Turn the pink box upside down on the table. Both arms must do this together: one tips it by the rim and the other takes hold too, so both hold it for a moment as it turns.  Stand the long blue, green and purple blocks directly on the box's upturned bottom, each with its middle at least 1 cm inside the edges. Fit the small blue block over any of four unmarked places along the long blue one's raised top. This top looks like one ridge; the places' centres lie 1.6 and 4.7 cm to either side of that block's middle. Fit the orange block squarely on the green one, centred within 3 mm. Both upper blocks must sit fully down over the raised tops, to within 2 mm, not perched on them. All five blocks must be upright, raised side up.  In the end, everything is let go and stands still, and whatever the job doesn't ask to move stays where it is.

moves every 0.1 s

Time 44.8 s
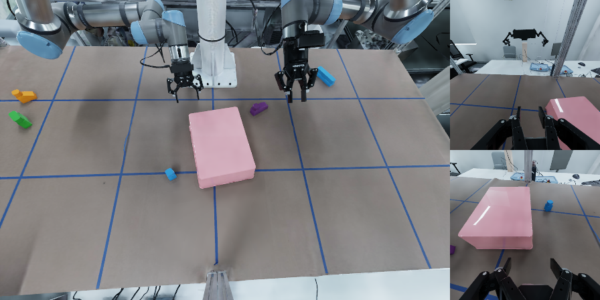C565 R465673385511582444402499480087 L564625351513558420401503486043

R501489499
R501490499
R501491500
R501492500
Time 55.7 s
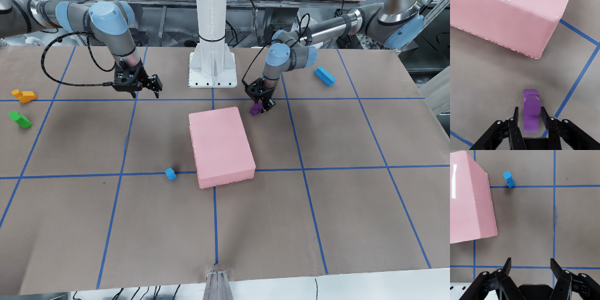C565 R425659379500600500400500497087 L551695398500600500444500583054

L500505502
L500504501
L500503501
L500502501
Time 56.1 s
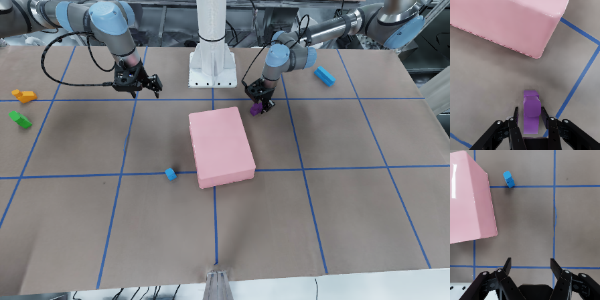C565 R425659379500600500400500497087 L551696398500600500444500583054

hold
hold
hold
L499500501500500500460
L500500501500500500460
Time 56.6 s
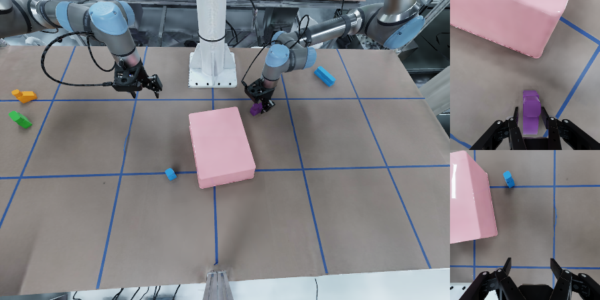C565 R425659379500600500400500497087 L551696398500600500444500583054

L500500500500500500460
hold
L500500500500500500463
L500500500500500500468
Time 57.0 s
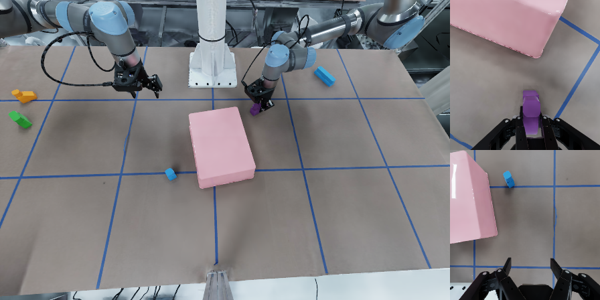C565 R425659379500600500400500497087 L551696398500600500444500583032

L500500500500500500468
L500500500500500500468
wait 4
L500494499
L499488499
L499483498
L498480495
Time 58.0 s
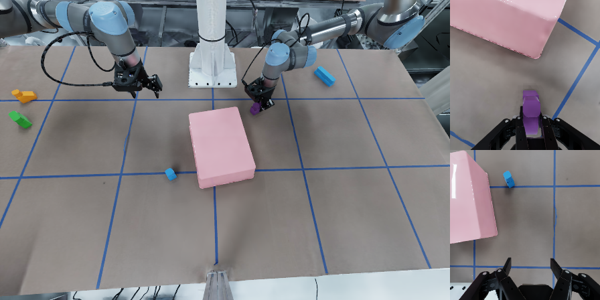C565 R425659379500600500400500497087 L551694398500600500444500583031

L496479492
L496480491
L496485493
L498489495
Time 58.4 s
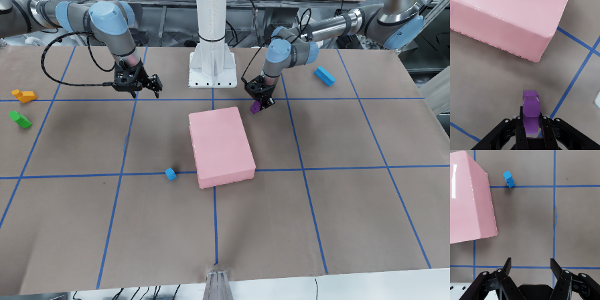C565 R425659379500600500400500497087 L550690397500600500444500583031

L499494497
L499496498
L500498498
L500498498
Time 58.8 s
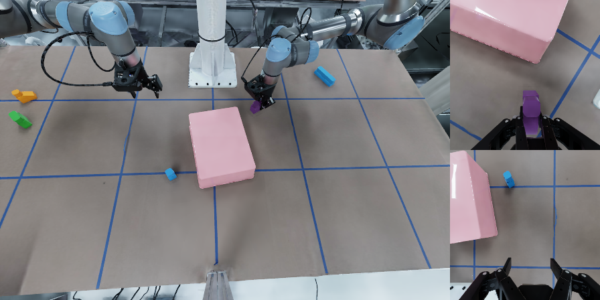C565 R425659379500600500400500497087 L550689396500600500444500583031

hold
hold
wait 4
L498498496500501500490
L493490484500504500490
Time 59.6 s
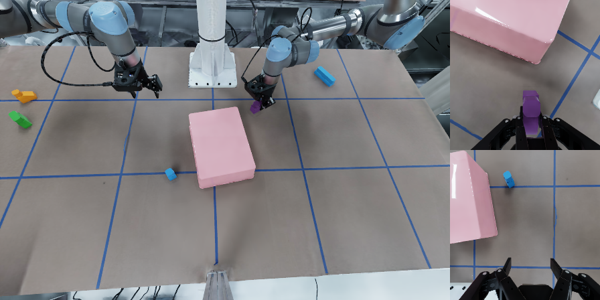C565 R425659379500600500400500497087 L550688395500600500444500583031

L487479465500509500490
L480464445501514500490
L475448427501518500490
L472433415501521501490
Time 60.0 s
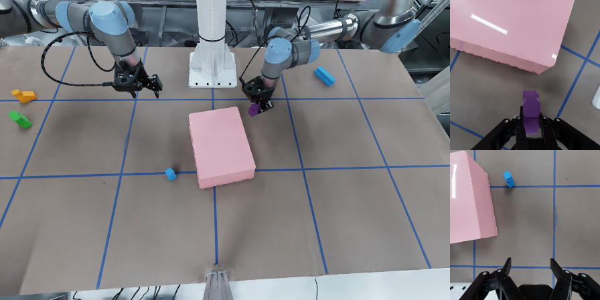C565 R425659379500600500400500497087 L545680384500600500453500588031

L472422410501522502490
L475418414500521502490
L479422425500519502490
L485437443500514502490
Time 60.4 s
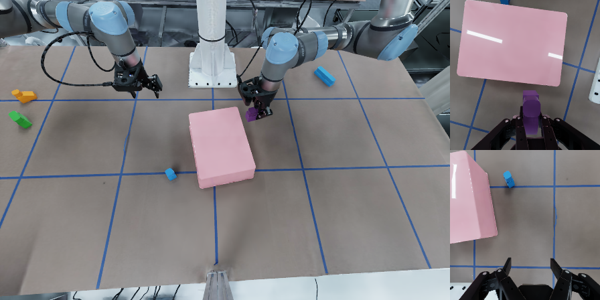C565 R425659379500600500400500497087 L539662364498600501469499595031

L490457462500510502490
L494474478500506501490
L497487489
L499494495
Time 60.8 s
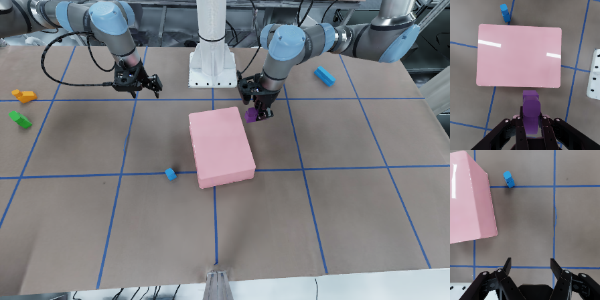C565 R425659379500600500400500497087 L537654357497600501475498597031

L500498497
hold
hold
hold
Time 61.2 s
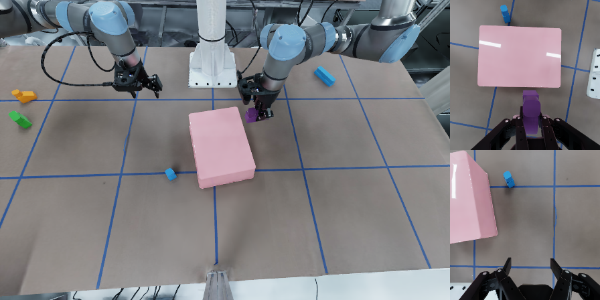C565 R425659379500600500400500497087 L537653356497600501476498597031

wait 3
L496502496
L486508483
L472516464
L457524443499501499490
L445528426499502499490
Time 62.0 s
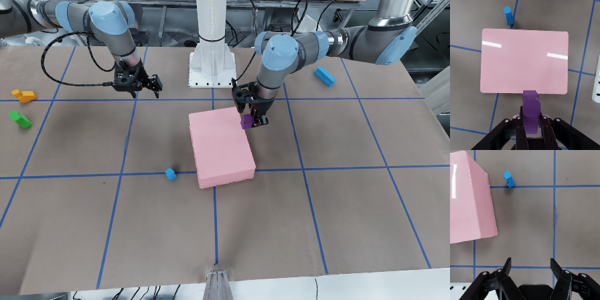C565 R425659379500600500400500497087 L531657349498600501476498597031

L436529415499503498490
L434526412499503498490
L437520416500503498490
L445514427
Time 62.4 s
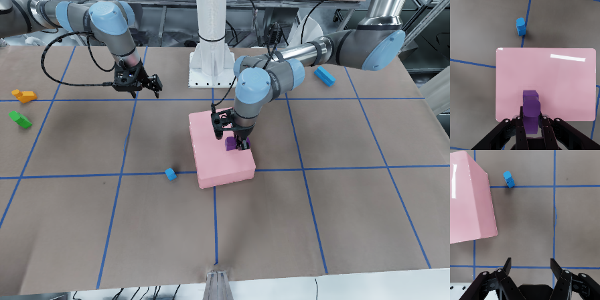C565 R425659379500600500400500497087 L516664328499600501478499598031

L458508445
L472504464
L484501479
L491500489
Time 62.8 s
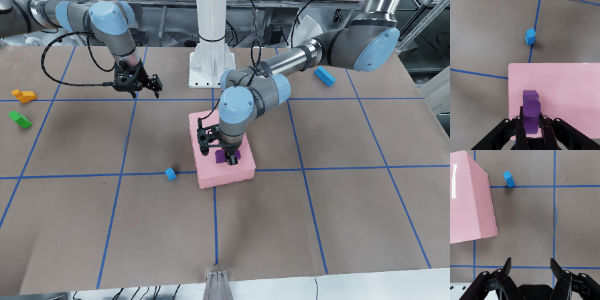C565 R425659379500600500400500497087 L508665318500600501479499598031

L496499494
L498499498
hold
hold
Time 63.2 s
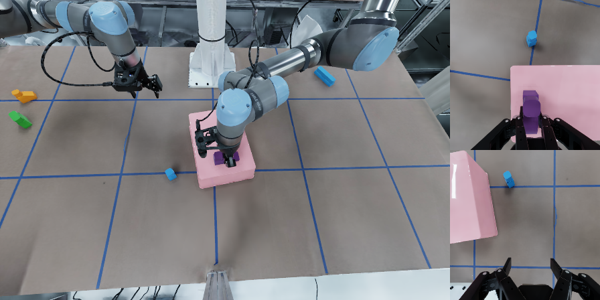C565 R425659379500600500400500497087 L506665317500600501479499598031

L501500502
L501500502
L502501502
L502502502
L502502501
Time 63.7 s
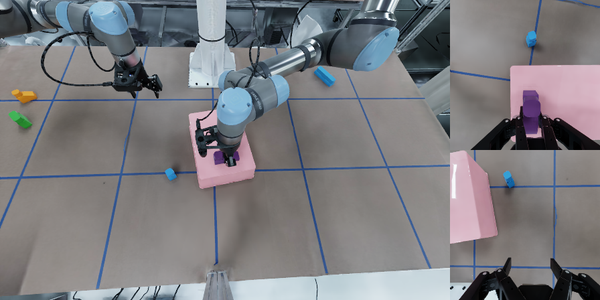C565 R425659379500600500400500497087 L507665317500600501479499598031

hold
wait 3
L498503500
L496506499
L496509499
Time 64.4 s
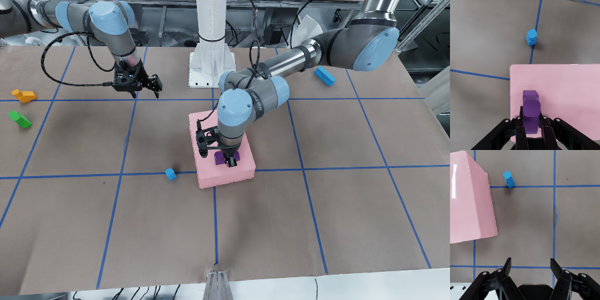C565 R425659379500600500400500497087 L507666317500600501479499598031

L495511499
L496510499
L497509500
L497508500
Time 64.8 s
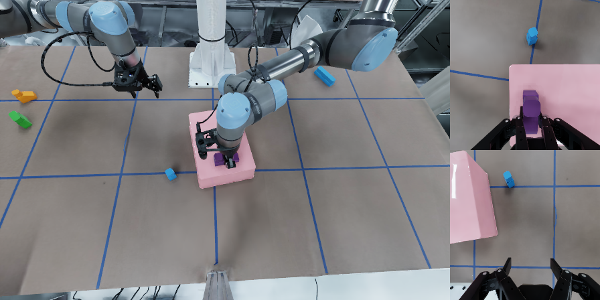C565 R425659379500600500400500497087 L507669317500600501479499598031

L497507500
L498505500
L498503500
L498501500499500500523
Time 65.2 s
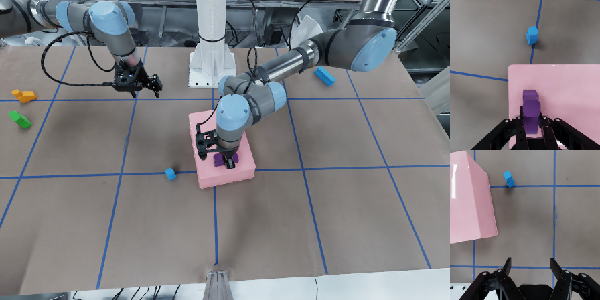C565 R425659379500600500400500497087 L506670317500600501479499598031

L499500500499500500523
L499500500499500500523
L499500500500500500523
L499499500500500500515
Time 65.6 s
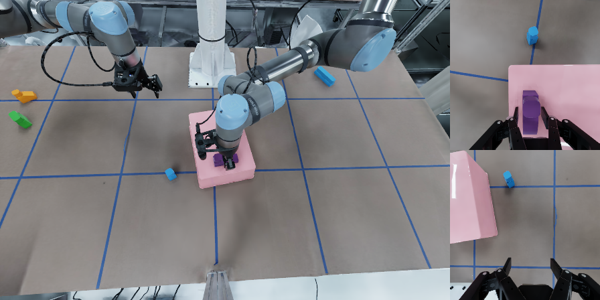C565 R425659379500600500400500497087 L506670317500600500479500598054

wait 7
L500494500
L501488500
L501483499
L501482499
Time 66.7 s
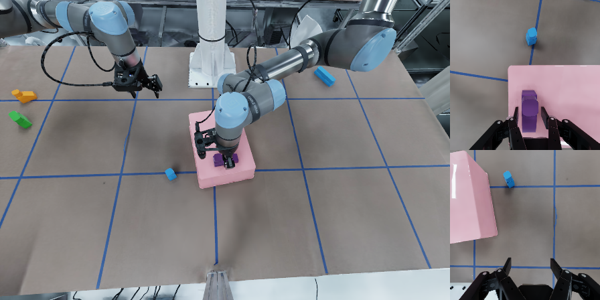C565 R425659379500600500400500497087 L506668317501600501479499598054

L501480498
L501479499
L500477499
L500480499
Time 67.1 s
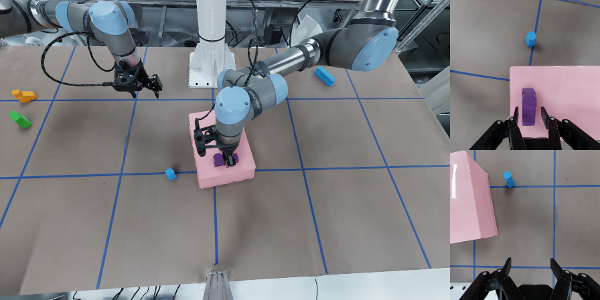C565 R425659379500600500400500497087 L506664317501600501479499598054

L500479498
L501478498
L501476498
L501479499
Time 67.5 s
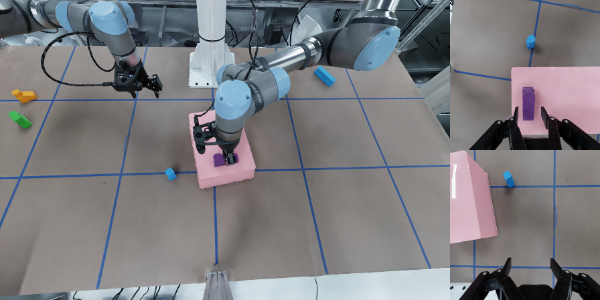C565 R425659379500600500400500497087 L506659317501600501479499598054

L501478499
L501478499
L501477499
L501480499
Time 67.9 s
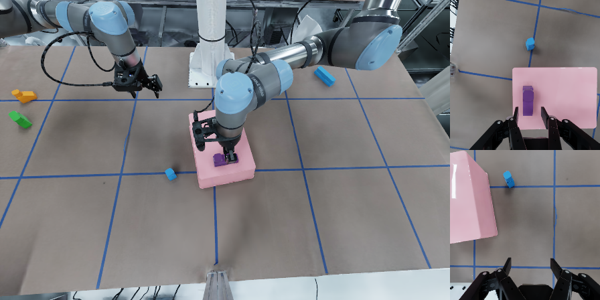C565 R425659379500600500400500497087 L506654317501600501479499598054

L501485499
L501490499
L500494499
L500496499
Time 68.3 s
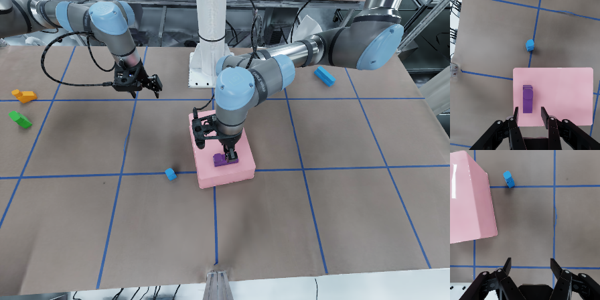C565 R425659379500600500400500497087 L506651317500600501479499598054

L500498499
hold
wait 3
L504503502500499500500
L514508509500495500500
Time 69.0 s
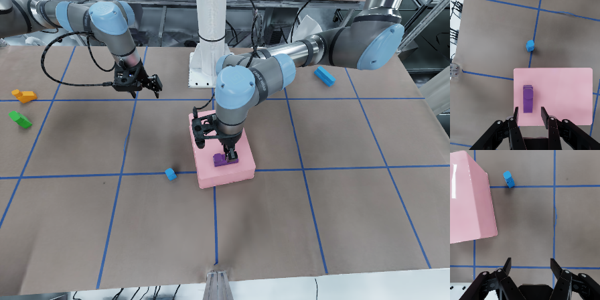C565 R425659379500600500400500497087 L506651317500600500479500598054

L529515520501490501500
L548524534501483501500
L566529550502477502500
L581530567503471503500
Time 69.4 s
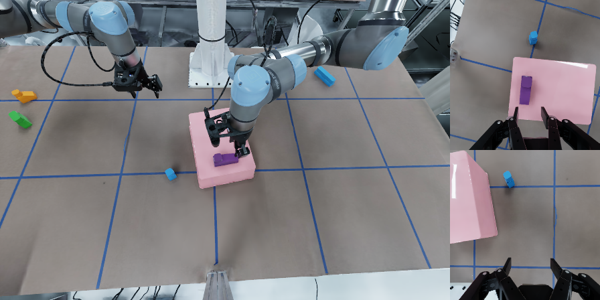C565 R425659379500600500400500497087 L516655323499600501467499594054

L593526581504467503500
L575519567503473503500
L579511576504471502500
L582503584504470502500
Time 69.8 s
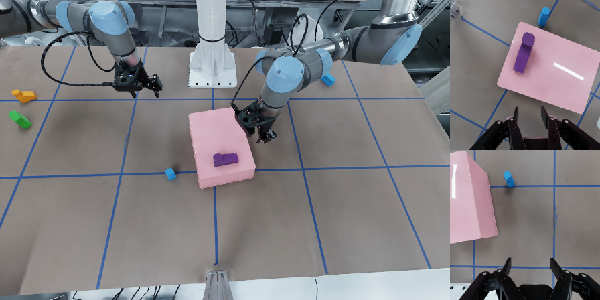C565 R425659379500600500400500497087 L536660340496600502444496583054

L587494595505467502500
L569493577504474502500
L567485580504473502500
L562479578504474502500
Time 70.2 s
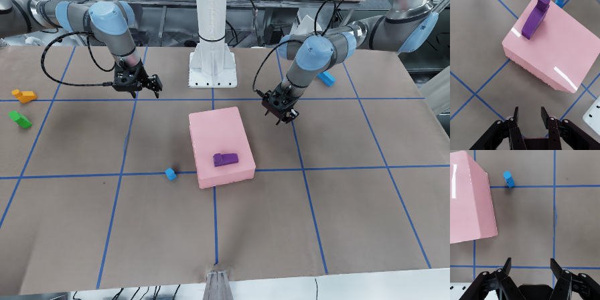C565 R425659379500600500400500497087 L555658360493600504426492567054

L559474578504475501500
L551473571504477501500
L538477556503482501500
L525484538502488501500
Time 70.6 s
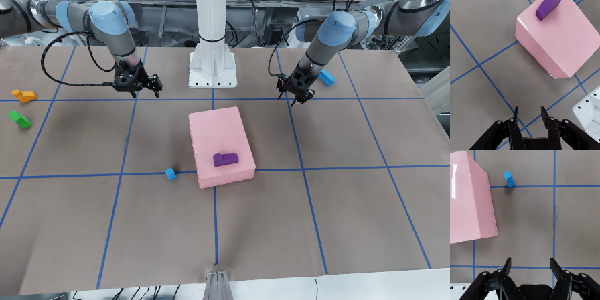C565 R425659379500600500400500497087 L568652376491599506415490551054

L514491523502493500500
L507496513501497500500
L503499507
L502501504
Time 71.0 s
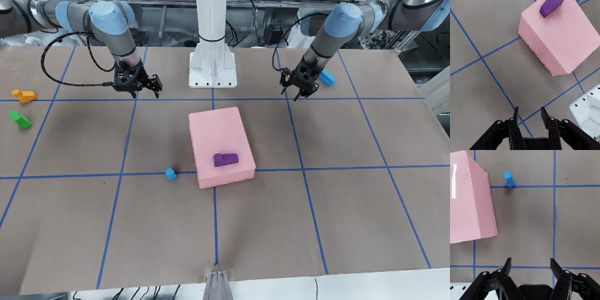C565 R425659379500600500400500497087 L570650380491599506413489548054

L501501503
L501501502
hold
hold
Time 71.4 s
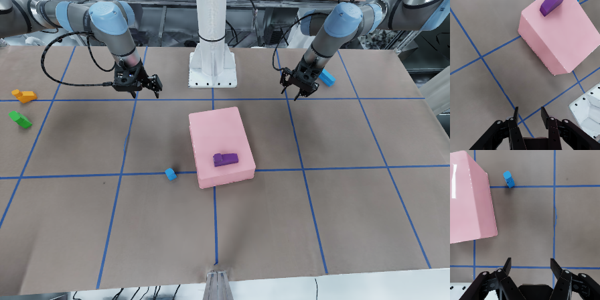C565 R425659379500600500400500497087 L570650380491599506413489548054

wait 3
L501502500500499500500
L503508503501497500500
L507517508502495500500
L512528515503491500500
L518539522504488500500
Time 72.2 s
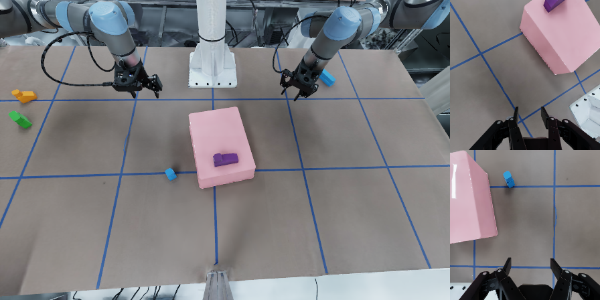C565 R425659379500600500400500497087 L572654382491599507411488544054

L525549530504485500500
L532557538505482500500
L540562547506479500500
L549564556507476500500
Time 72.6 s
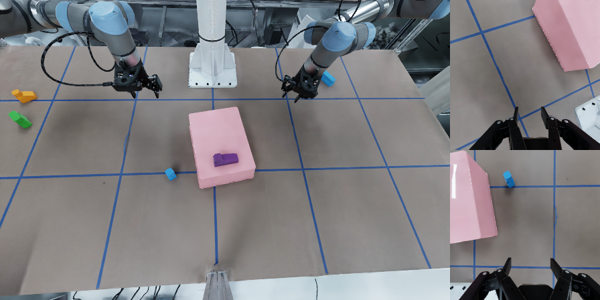C565 R425659379500600500400500497087 L579666390489599510406487530054

L557564564509474499500
L566561572509472499500
L574555578510471498500
L581547583511470498500
